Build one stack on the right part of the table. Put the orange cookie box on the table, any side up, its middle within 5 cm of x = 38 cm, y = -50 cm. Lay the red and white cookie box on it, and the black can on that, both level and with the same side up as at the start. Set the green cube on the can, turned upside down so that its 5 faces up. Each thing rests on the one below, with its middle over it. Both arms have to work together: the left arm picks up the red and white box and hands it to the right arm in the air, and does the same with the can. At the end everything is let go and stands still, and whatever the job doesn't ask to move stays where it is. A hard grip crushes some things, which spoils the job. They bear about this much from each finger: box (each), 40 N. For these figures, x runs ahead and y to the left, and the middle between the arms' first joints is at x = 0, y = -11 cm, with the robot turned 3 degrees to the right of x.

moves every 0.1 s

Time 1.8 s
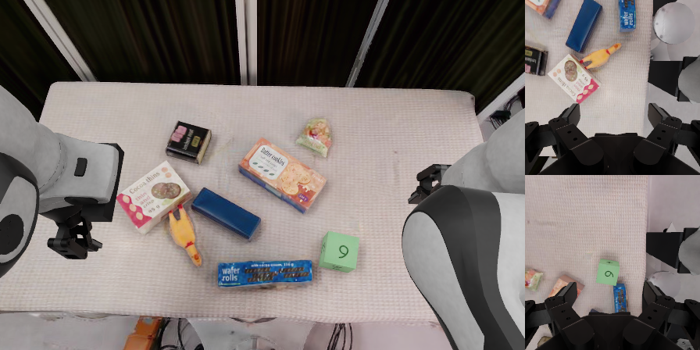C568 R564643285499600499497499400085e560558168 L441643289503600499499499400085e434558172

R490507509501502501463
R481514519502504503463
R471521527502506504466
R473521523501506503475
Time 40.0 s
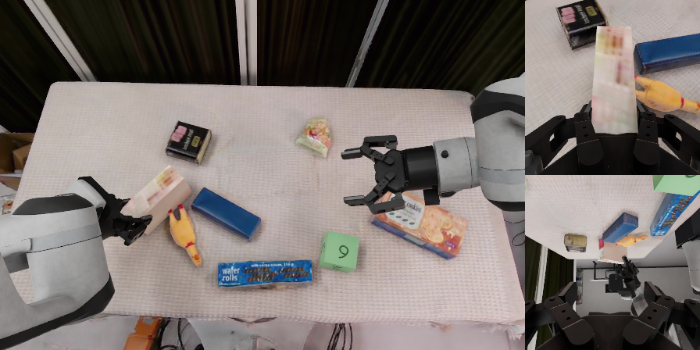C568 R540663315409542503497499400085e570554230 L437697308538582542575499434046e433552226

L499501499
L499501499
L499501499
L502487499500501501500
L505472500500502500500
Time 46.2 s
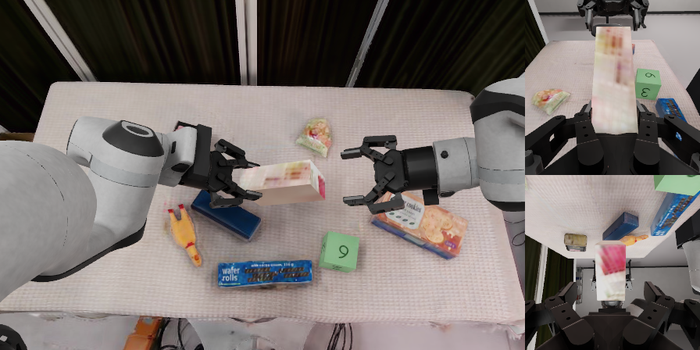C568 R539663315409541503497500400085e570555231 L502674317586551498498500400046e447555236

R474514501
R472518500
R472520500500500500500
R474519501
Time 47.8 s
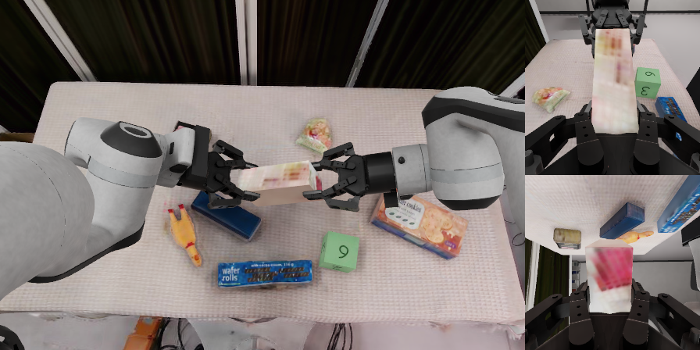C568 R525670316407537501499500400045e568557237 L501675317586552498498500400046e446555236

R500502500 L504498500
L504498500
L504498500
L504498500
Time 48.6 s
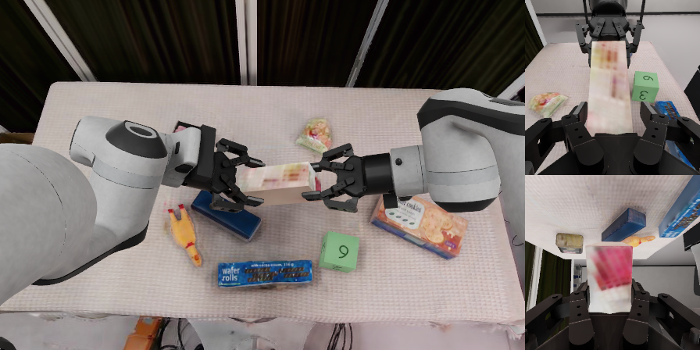C568 R525672316408540503497501400045e567556236 L504673316586551497496500400071e446555235

R501496499 L493505504500499501519
R501496499 L492506504500499501510
R501496499 L492506503
R501496499 L494506503
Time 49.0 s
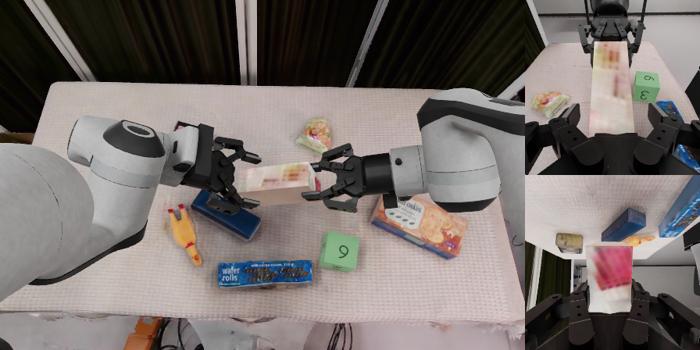C568 R524671316408540502497500400045e567556236 L503673316586551498497500400085e446555235

R501496499 L496506501
R502497500 L498505500
R502498501 L499504500
R502499501 L500502500
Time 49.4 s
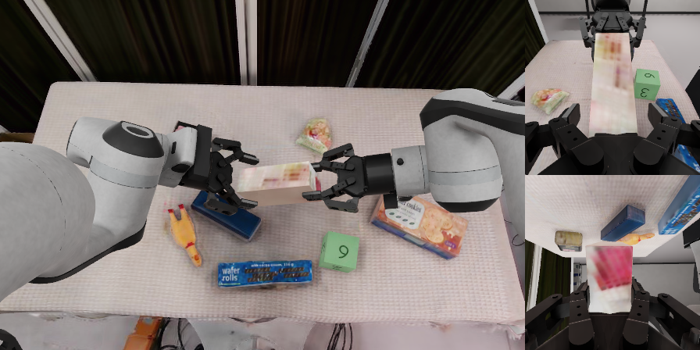C568 R525670316408539502497500400045e568556236 L502674316586551498498499400085e446555236

hold
hold
R514497498502499499500 L493495501
R528493497504499499500 L486490502
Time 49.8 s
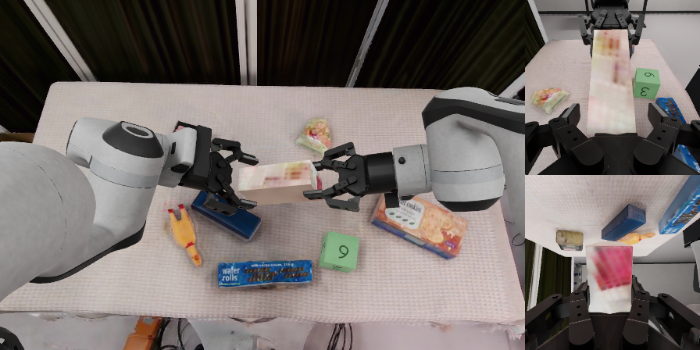C568 R526670316408538502497500400045e568556236 L501675316585552498498500400085e446555236

R537490496505499499500 L481487501
R545491494511498498500 L476480501
R548493492517497496500 L472475499
R533495491515497496500 L480477498
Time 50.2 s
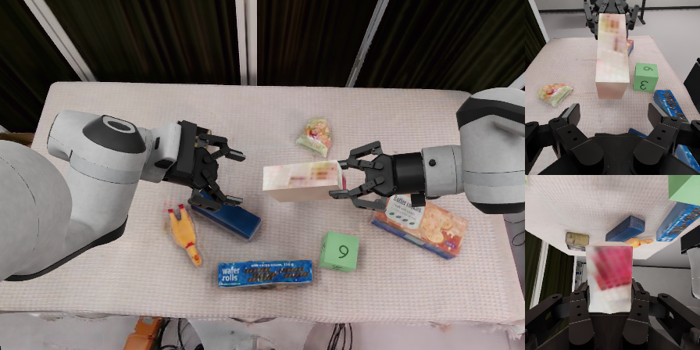C568 R539668316408539506497508400045e571556235 L494672318585553498496502400085e443554235

R531497489519496495500 L479475497
R531499487522494495500 L478475496498499498500
R536501485526493493500 L483479494497499498500
R541502483528494493500 L490483494497499498500
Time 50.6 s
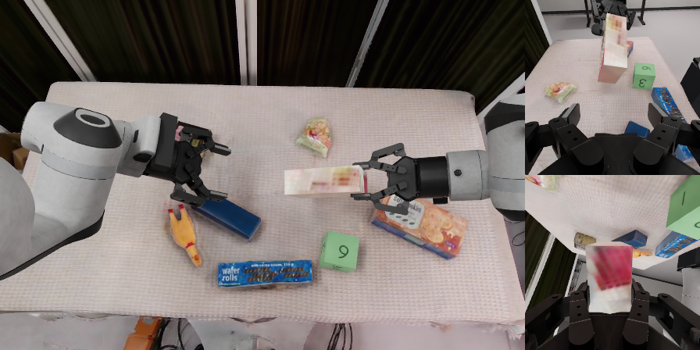C568 R550669315410542510502527404045e573556233 L487668319585553498497502400085e440553232

R544502482528494492500 L497488494497499498500
R543502481528494491500 L502492493
R542501481528493491500 L502494493
R541501481528493490500 L502494493
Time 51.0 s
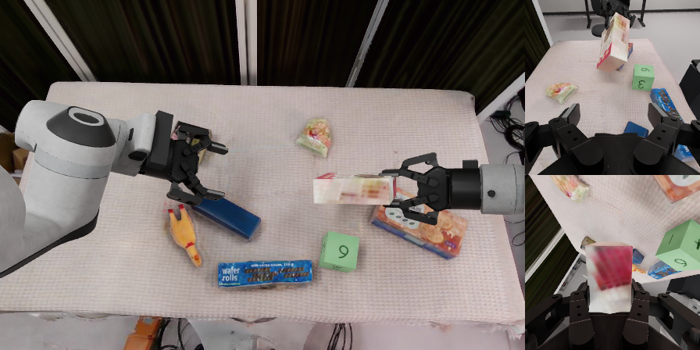C568 R564670313412545517509551414045e576555231 L486667318585552498497501400085e439553232

R540501482528493490500 L502494494
R540501482528493489500 L501495495
R540502482528492488500 L501496496
R540502483528492488500 L501498498
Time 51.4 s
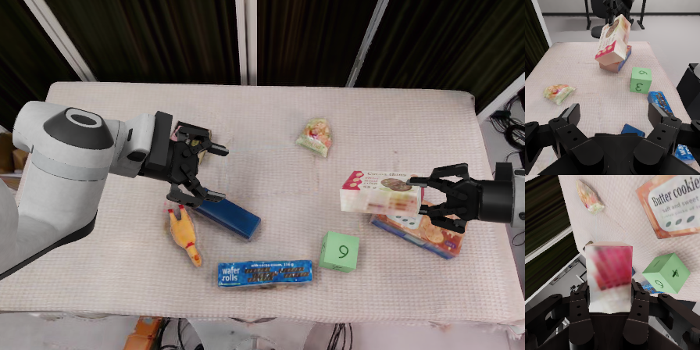C568 R578671309415547525519570431045e578555229 L487665317586551497497499400085e437552230

R540502484527492487500
R541502485527492487500
R528501489519493489500 L499502501
R526502491518493489500 L499502502
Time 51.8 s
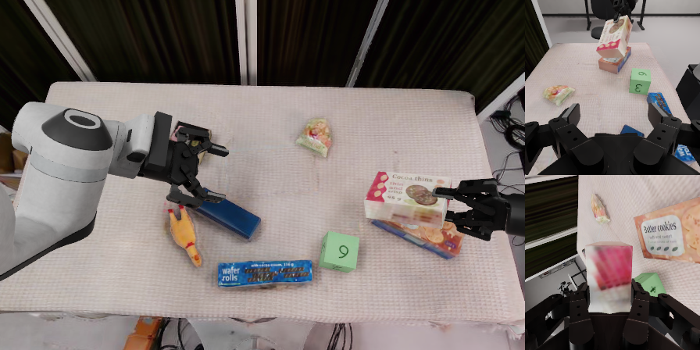C568 R590671306419549531529581449045e580555227 L487665316586551497497499400085e437552230

R524502493517493490500 L499502502
R524503494516493490500 L500502502
R519503495512495492500 L500502501
R517504495510495492500 L500502501
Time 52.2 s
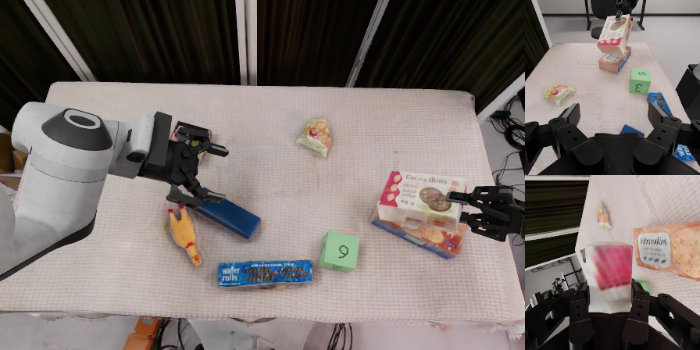C568 R596671304421550535537585461045e581555226 L487665316586551497497499400085e437552230

R515505495510495493500 L500502502
R514506496509495493500 L499502502
R514506496508496494500 L499502502
R513506496507496494500 L499502502
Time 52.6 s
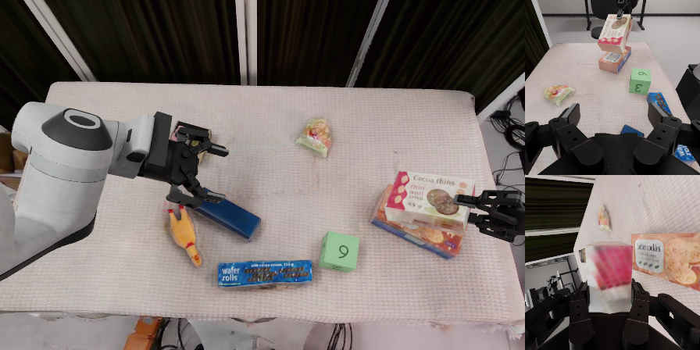C568 R600671304422551536541585468045e582555226 L487665316586551497497499400085e437552230

R512506496507496494500 L500502502
R512505497507496494500 L500502501
R511505497507496495500 L500502501
R508505497505497495500 L500502501
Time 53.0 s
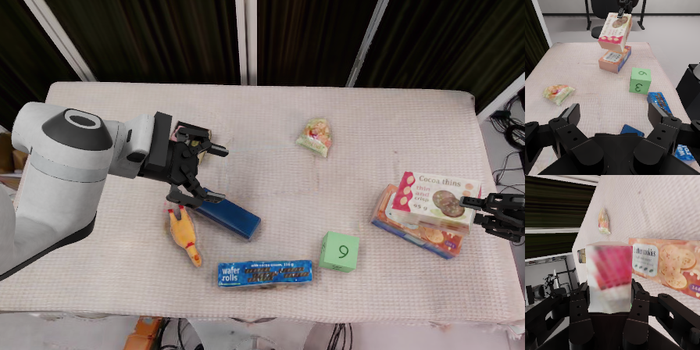C568 R603672303423551538544586473045e583556226 L487665317586551497497499400085e437552230

R505505497504497496500
R503504498503498497500
R502504498502498497500
R502504498502498497500
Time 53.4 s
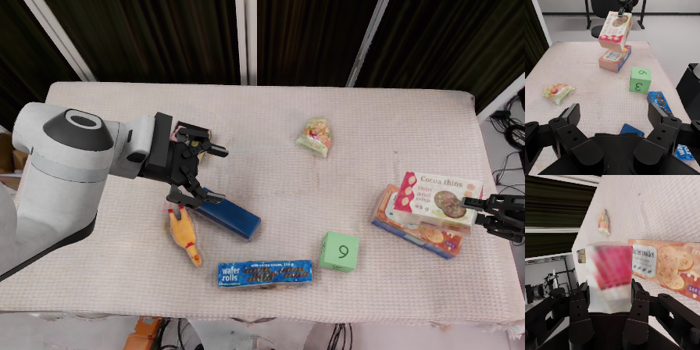C568 R603672303423552538545586474045e583556226 L487666316586551497497499400085e437552230

R502504498502498497500
R502504498502498498500
R502504499
R501503500
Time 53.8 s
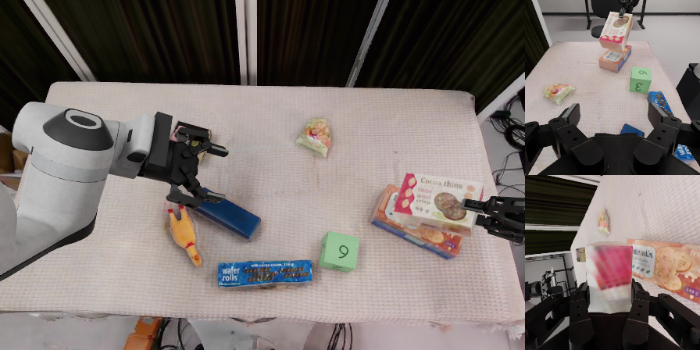C568 R603672302423552538546586477045e583556226 L487665317586551497497499400085e437552230

R501502501
hold
hold
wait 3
R496510501500502499500
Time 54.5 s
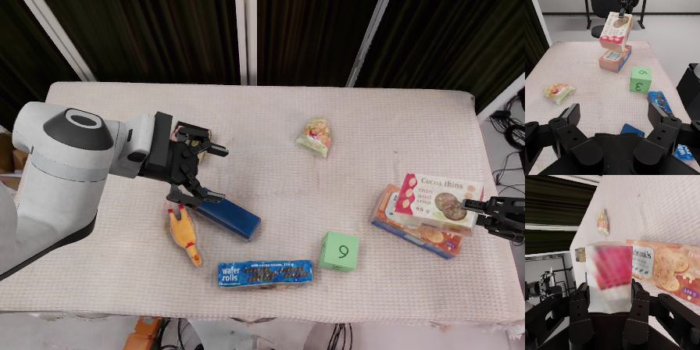C568 R604673303424552538547585477045e584556227 L487666317586551497497499400085e437552230

R494521502
R491526502501503499500
R488527503501504500500
R489521504502504501500
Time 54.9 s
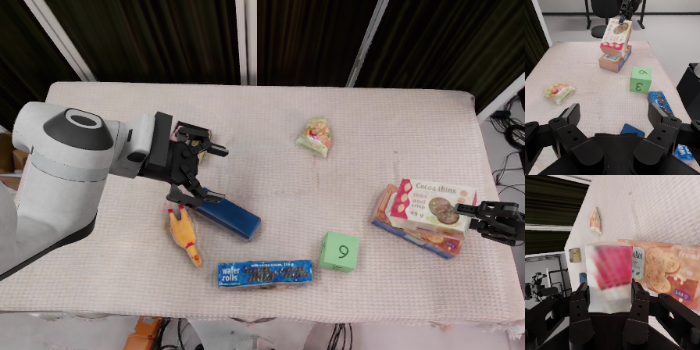C568 R603680302425554538549584476045e585557229 L487666317586551497497500400085e437552230

R491514504502504501500
R494507505502504501540
R496503505502504501540
R498507503502504500537
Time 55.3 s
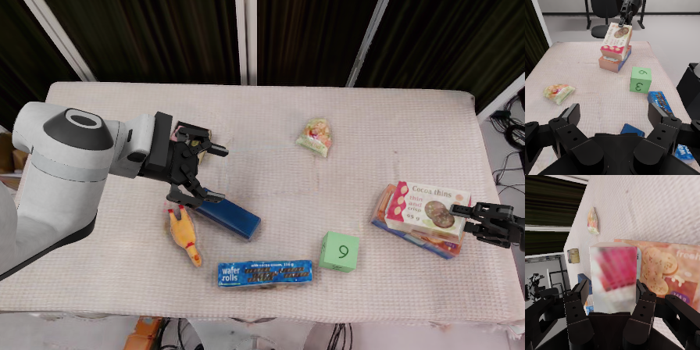C568 R603682302425554538548584476061e586558231 L487666317586551497497500400085e437552230

R500512502502504500528
R503520500502503501520
R506526497502503501511
R510528496501503501500
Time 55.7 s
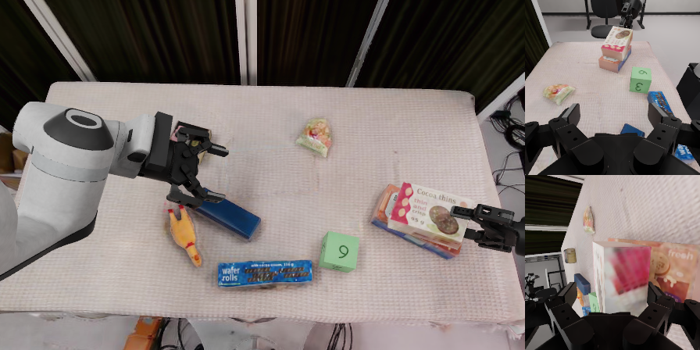C568 R603687301425554538549584476085e588560233 L487666317586551497497500400085e437552230

R514526497502504501500
R520518497502504501500
R524510496502504501500
R521503498502503501500
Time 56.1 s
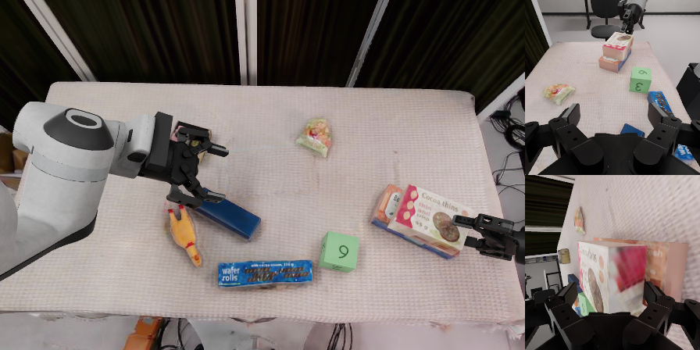C568 R608693299426555539549584475085e592563237 L487666317586551497497500400085e437552230

R519499497502503502500
R516497496502502502500
R513497494502501503500
R511497493501500503500
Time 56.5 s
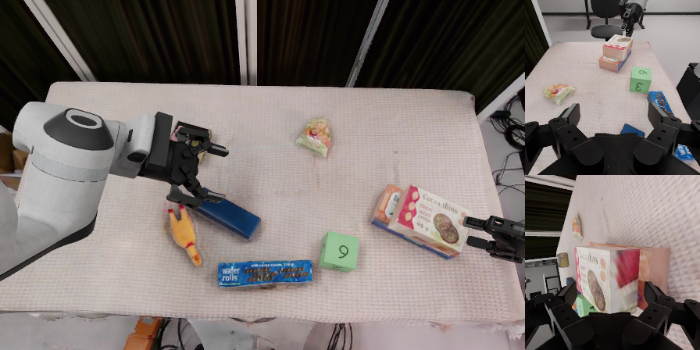C568 R613693298427555541549583475085e594564237 L487666317586551497497500400085e437552230

R507498494501499503500
R506497494
R506496494
R506494494
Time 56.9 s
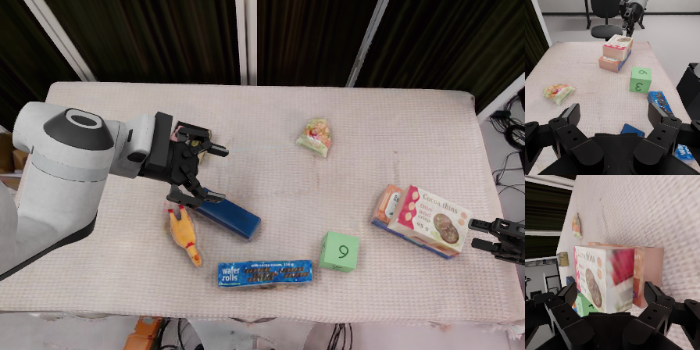C568 R615693297427555541549584475085e595564237 L487666317586551497497500400085e437552230

R507493493
R506494494
R504495495
R501496497
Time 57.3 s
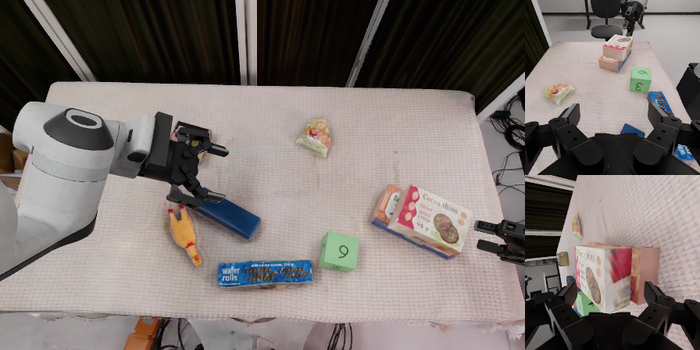C568 R617692296427555541549584475085e595564236 L487666317586551497497500400085e437552230

R499497497
R499497497
R500498498
R501499498
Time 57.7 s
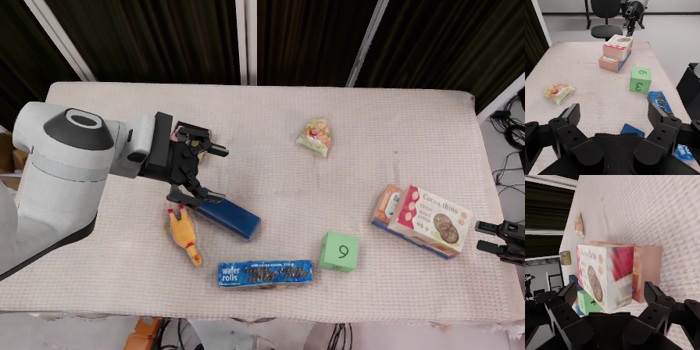C568 R617691295426553541547585476085e596565236 L487666317586551497497500400085e437552230

hold
hold
hold
hold
hold
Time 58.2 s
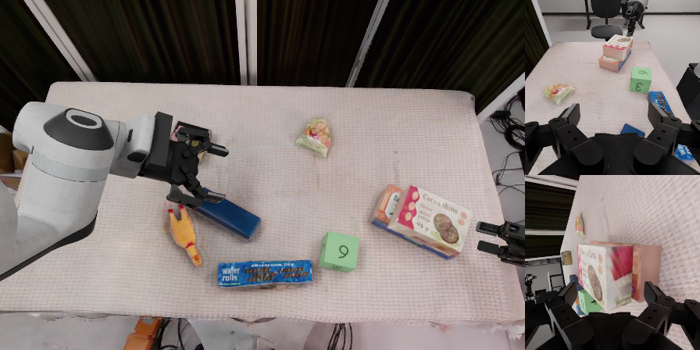C568 R617691295426553541547585476085e596565236 L487666317586551497497500400085e437552230

R504486498499501500500 L498501503500499504460
R509472496497502500500 L496503505500499507460
R511466495496503501500 L495503506500499509460
R507456497491507502460 L493503506500499512460
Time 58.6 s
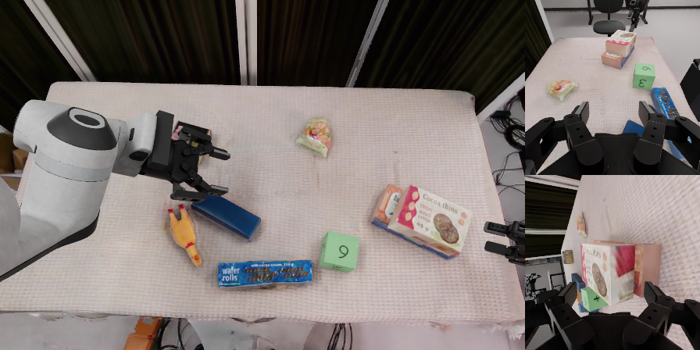C568 R620687294425553540546585474084e595563234 L486667319583555499499501400058e438552230

R501452499487509503460 L492503507499500514460
R490452503482512504460 L491502507499500516460
R482454507479514505460 L491500507499499516460
R467466512478515505460 L491499507499499516465
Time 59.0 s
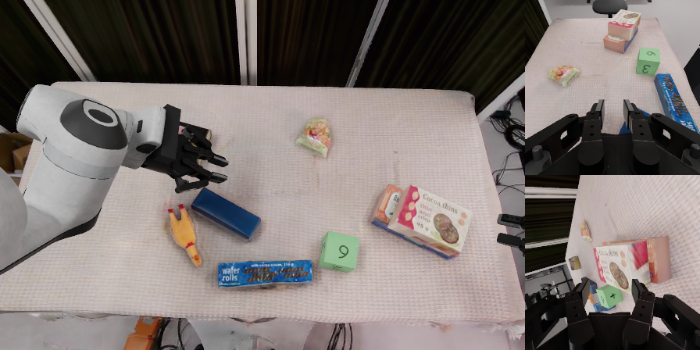C568 R620675295427556539539581457050e589558228 L483670321575566499499501400021e438552230

R455478515478515505460 L491499507499498515475
R459490512483512502460 L493497505499499512484
R457500513484511501464 L493497504499498511493
R456504514485511501474 L493497504499498511500
